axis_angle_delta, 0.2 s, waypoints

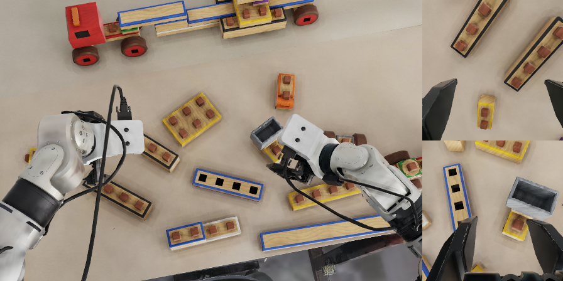R 309 -124 95, 36 56 -74, 84 -55 -1, 47. L 330 166 129, 15 -15 -98, -99 2 -15, 80. Camera 70 17 929, 31 -3 -95, -10 -100 0

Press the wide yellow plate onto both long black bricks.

right position: 0.8 -0.5 1.1; rotation: 0.28 -0.85 -0.44 2.3; gripper: 4.8
left position: 2.2 -3.0 0.3; rotation: -0.57 0.03 0.82 12.1; gripper: 8.0
